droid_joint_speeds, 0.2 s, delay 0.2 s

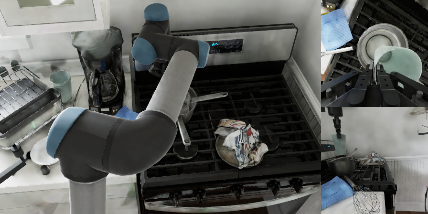R joints -186 -70 76 -101 -95 -51, 665 45 284, 8 -10 -99, 70 -70 12, 4. Camera -186 -107 1103, 64 13 -76, 20 -98 0

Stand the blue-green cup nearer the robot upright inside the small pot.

[0.07, 0.03, 0.09, -0.12, -0.13, 0.06, 1.00]
